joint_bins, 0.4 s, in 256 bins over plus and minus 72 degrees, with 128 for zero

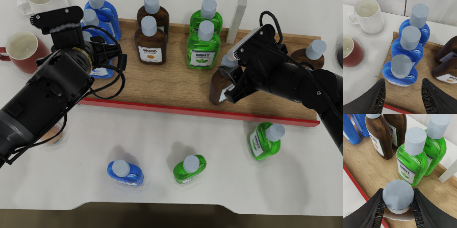R joints 18 94 -71 38 35 -54, 395 -86 219, 45 55 -70, 75 -66 -3, 31. L joints -30 90 -77 32 54 -59, 395 197 239, 59 14 -80, 28 -96 4, 42. Camera 101 5 864, 28 2 -96, 9 -100 0

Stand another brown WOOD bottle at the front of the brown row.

152 136 115 65 124 210 43 100 97 162 127 125 134 129
